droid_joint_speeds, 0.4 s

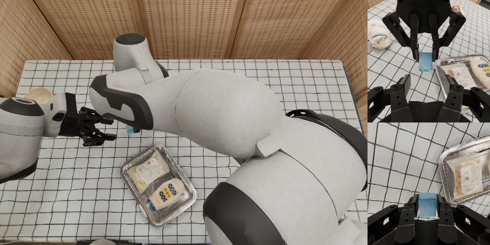R joints 29 31 13 -104 11 124 56, 435 183 121, -29 10 -95, -89 -39 23, 28. L joints 16 2 7 -149 -59 120 84, 403 257 148, 16 -73 -66, -89 -39 22, 54. Camera 152 0 874, 37 3 -93, 7 -100 0

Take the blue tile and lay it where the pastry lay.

[0.00, 0.00, 0.00, 0.00, 0.00, 0.00, 0.00, 1.00, 0.00, 0.00, 0.00, 0.00, 0.00, 0.00, 0.00, 0.36]
